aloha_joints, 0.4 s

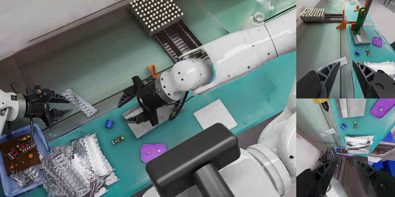R joints 7 -35 -37 -127 -122 -17 -4, 313 17 236, 19 70 -69, -98 8 -19, 43. L joints 12 -48 25 -58 -55 -13 -62, 455 163 131, -8 -70 -71, -100 5 7, 42. Camera 37 84 1071, 31 -17 -93, -48 -88 0
[0.206, -0.834, 0.431, -1.008, -0.965, -0.228, -1.074, 0.47, 0.127, -0.616, -0.654, -2.222, -2.127, -0.291, -0.064, 0.48]

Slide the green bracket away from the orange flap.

[0.420, -0.765, 0.270, -1.117, -1.109, -0.377, -1.040, 0.47, 0.418, -0.577, -0.716, -2.133, -2.350, -0.450, -0.449, 0.46]
